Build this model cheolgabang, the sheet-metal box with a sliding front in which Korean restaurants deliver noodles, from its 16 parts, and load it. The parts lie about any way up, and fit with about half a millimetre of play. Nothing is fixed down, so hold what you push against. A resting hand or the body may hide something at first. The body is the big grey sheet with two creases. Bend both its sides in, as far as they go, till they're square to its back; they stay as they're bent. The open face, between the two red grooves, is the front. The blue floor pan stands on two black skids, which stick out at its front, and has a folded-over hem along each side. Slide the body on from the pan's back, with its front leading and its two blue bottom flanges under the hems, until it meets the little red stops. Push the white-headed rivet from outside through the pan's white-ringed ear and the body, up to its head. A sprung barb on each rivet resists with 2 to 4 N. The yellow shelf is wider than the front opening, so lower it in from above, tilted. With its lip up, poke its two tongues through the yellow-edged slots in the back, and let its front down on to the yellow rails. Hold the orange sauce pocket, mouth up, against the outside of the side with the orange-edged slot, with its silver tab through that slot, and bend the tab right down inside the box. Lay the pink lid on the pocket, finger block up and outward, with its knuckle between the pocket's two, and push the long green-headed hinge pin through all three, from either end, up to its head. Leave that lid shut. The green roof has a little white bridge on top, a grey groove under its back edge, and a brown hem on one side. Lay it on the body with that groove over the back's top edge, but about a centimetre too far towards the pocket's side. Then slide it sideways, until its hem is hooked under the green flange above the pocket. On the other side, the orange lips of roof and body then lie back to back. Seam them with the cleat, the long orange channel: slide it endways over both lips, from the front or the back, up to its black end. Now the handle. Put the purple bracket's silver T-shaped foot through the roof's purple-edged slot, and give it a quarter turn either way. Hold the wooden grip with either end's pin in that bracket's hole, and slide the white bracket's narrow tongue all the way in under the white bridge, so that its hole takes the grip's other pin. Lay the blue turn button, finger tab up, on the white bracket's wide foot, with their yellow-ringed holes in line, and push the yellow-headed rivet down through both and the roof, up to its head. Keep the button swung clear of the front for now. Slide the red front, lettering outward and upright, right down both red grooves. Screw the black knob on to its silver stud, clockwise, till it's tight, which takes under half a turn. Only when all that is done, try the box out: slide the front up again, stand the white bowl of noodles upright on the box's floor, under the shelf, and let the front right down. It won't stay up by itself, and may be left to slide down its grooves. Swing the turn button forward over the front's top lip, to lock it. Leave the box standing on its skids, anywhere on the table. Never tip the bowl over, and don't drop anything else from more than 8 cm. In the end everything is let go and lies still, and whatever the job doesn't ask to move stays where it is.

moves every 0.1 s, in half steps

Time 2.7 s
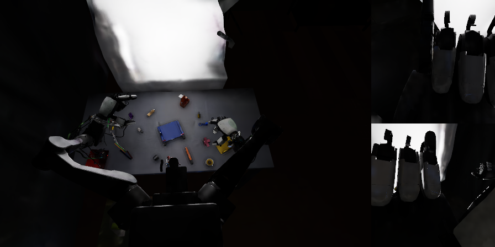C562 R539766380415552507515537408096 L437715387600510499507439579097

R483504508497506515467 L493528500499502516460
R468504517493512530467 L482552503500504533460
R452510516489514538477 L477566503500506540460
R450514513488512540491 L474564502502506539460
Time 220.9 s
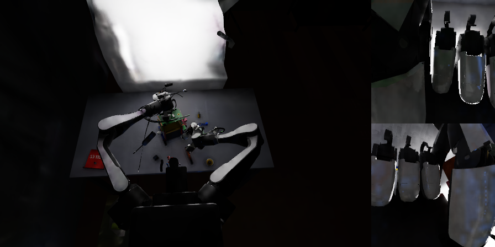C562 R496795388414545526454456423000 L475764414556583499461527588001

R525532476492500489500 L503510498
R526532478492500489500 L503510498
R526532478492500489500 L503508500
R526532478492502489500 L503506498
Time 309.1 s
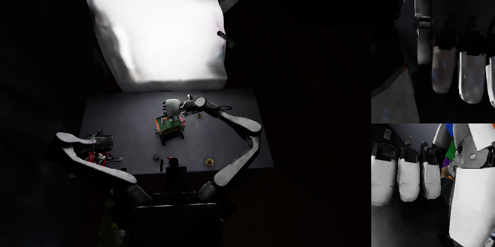C562 R486763415497600506600503499008 L369784345501598518400500507029

R493498498503482500496
R497498500500488500496
hold
hold
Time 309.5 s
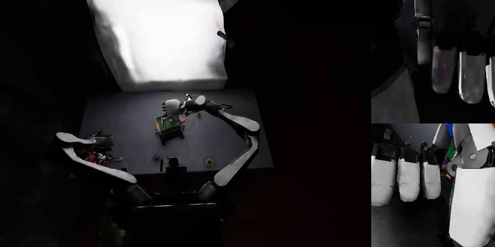C562 R485763415497600506600503505008 L369784345501598518400500507029

hold
hold
R504494499
R508492501501502502496
R507492502503502500514
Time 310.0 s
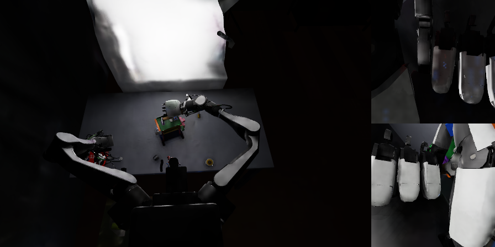C562 R486763414497600505600503506008 L369784345501598518400500507029

R504494502501502502508
R501494504
R501494504
R501494504
R500494503
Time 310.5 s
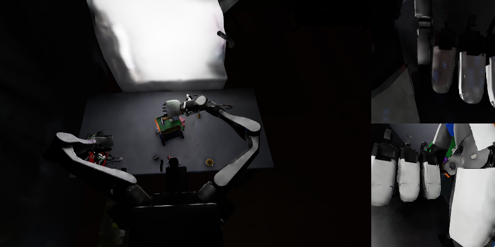C562 R486763414497600505600503506009 L369784345501598518400500507029

R501494504503502500511
R502494503503500500511
R501470502500500500509
R500444500500500500507
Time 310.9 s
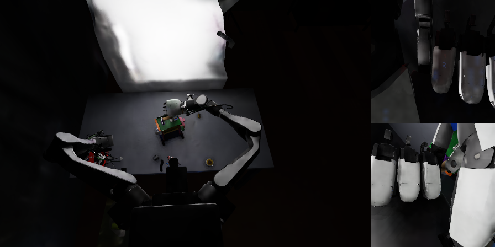C562 R486760414497600505600502505014 L369784345501598518400500507029

R525444513507500500525
R553462520510500500525
R570480522507504500519
R577502525506504498512
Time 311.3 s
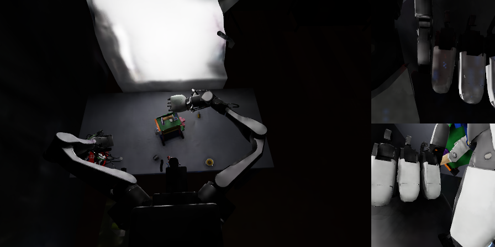C562 R494753417497599511600502506032 L369784345501598518400500507029

R575518526506504498508
R575530523506506498506
R551522514502504499506
R540534510500504500505
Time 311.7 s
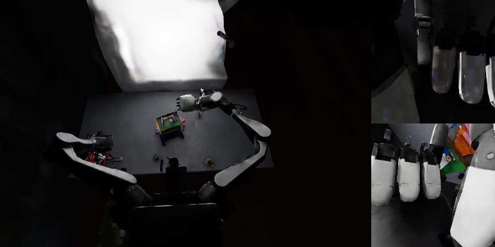C562 R506757421499599514600501504034 L369784345501598518400500507029

R537552512503502500505
R543568510502502499500
R545570513500504497500
R540568512502504499500
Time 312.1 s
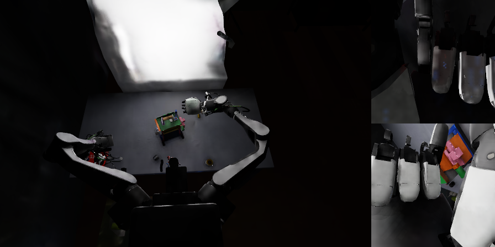C562 R514768424499598519600501503035 L369784345501598518400500507029

R533566510
R522550503
R516540505500502500500
R515534506
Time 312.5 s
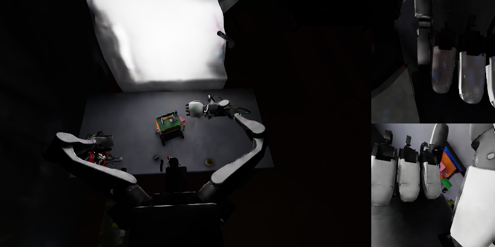C562 R519776426499598521600500502035 L369784345501598518400500507029

R514534505
R512530503
R508524504
R505520504
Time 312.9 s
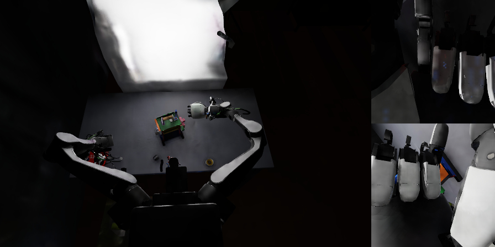C562 R522782427499598521600500502035 L369784345501598518400500507029

R506518501500500500500
R506516501
R506516501
R504516502502500499500
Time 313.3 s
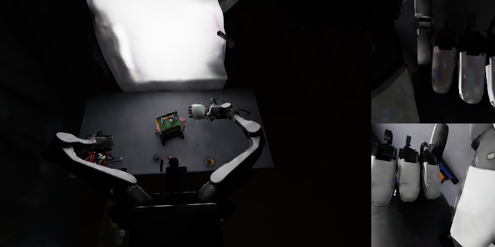C562 R523785427499598521600500502035 L369784345501598518400500507029

R501510502
R497506500
hold
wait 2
R498522501
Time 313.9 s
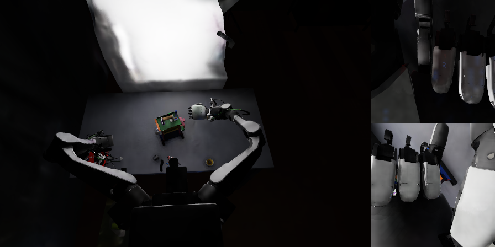C562 R523786427499598522600500502035 L369784345501598518400500507029

R500540500
R499548496
R496530495
R496522498
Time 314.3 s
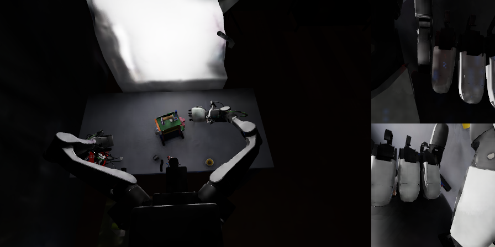C562 R523793427500598522600499502035 L369784345501598518400500507029

R497522500498498501500
R498520501
R499518498
R498516497
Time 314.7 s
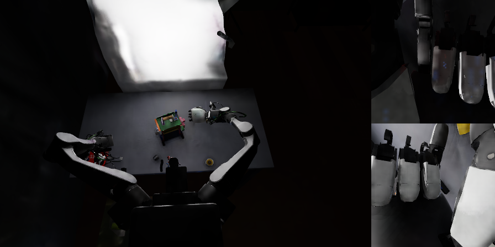C562 R523796427500598521600500502035 L369784345501598518400500507029

R499516498
R499518498
R497512500
R499506498500500500492
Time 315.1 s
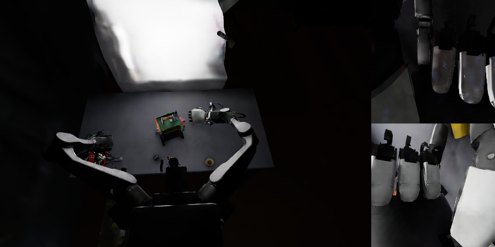C562 R523798427499598521600500502035 L369784345501598518400500507029

R498506497500500500492
R498508497500500500480
R498510497500498500482
R496508495498498501475
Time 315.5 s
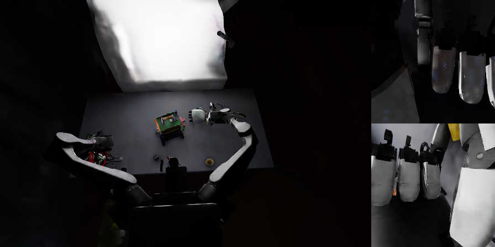C562 R524798428499598522600500502019 L369784345501598518400500507029

R495506496498500501484
R495504496500500500489
R498504497499498498489
R498504497499498498489
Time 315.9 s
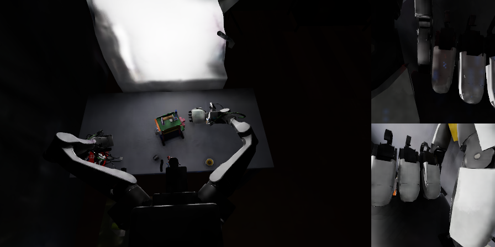C562 R524799428499598522600501502015 L369784345501598518400500507029

R498502497
R498504497
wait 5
R502474499
R503446500
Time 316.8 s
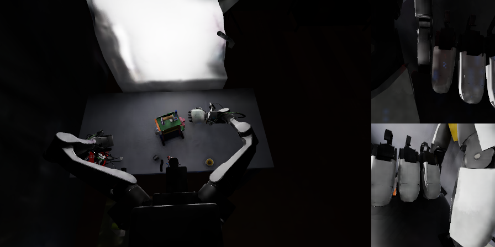C562 R523798426500598520600499504015 L369784345501598518400500507029

R495416496492506506490
R491396502486514511490
R490404503481518515490
R486420498477518515490
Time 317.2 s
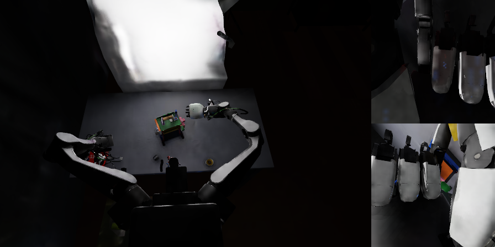C562 R519785424495600507600506497015 L369784345501598518400500507029

R481430495475518517490
R480434493475518517490
R478434494473518518490
R481434495473518518490
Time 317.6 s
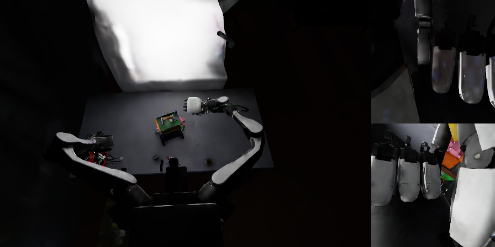C562 R512774420483597483597514481015 L369784345501598518400500507029

R479436496475518517490
R480438493475518517490
R476446491473516518490
R473450491472516516490
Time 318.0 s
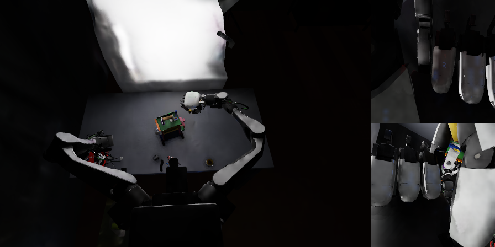C562 R507764416470589465593518467015 L369784345501598518400500507029

R474458492472518516490
R475462494473520518490
R473470488471518517490
R473476488471518517490
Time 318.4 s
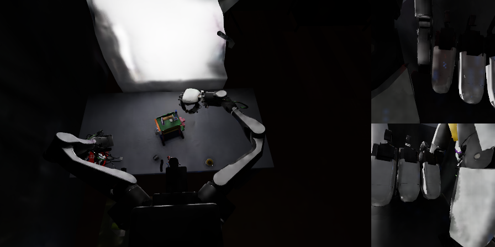C562 R502760413457576451586517452015 L369784345501598518400500507029

R472480489471518517490
R472482489469518519490
R473486488469518519490
R476490488471518517490
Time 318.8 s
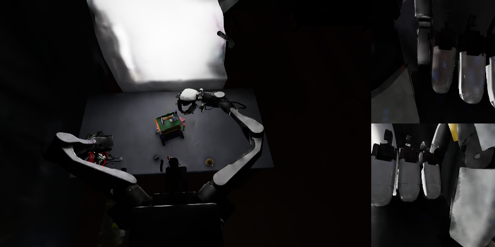C562 R496757410443558442578515439015 L369784345501598518400500507029

R476492488469518516490
R473492488468518517490
R485494494481512512490
R486494495484512509490
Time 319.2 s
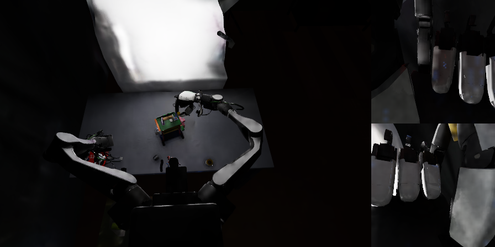C562 R491757407434542438571509430015 L369784345501598518400500507029

R486492495481512512490
R486492495481512512490
R494494499489508508490
R494492499490508507490
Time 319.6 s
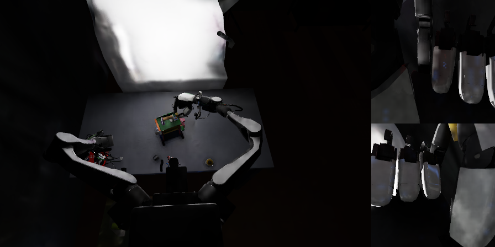C562 R488758405428532438566505425015 L369784345501598518400500507029

R494490499488510507490
R493492498486510508490
R493492498486510508490
R494492499489508508490
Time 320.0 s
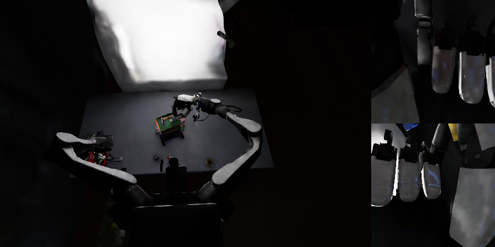C562 R486757404424524439563501422015 L369784345501598518400500507029

R497492502496506505490
R501492504
R502490503
R502490503
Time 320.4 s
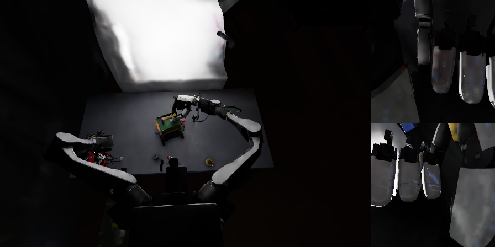C562 R485758404423522440561500421015 L369784345501598518400500507029

R504490505
R504490505
R504492505
R502496503
R501496502
hold
